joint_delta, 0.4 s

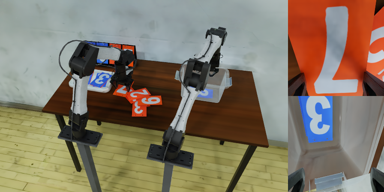R joints -15 134 146 -86 0 -107, 482 -358 188, 27 -7 -96, 96 4 27, 86. L joints -19 109 78 -56 -2 -12, 344 119 57, 7 1 -100, -12 -99 -2, 74. Camera -619 -273 943, 71 19 -68, 26 -97 0

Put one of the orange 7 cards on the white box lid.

R500500500500500500501 L600487503485512620496
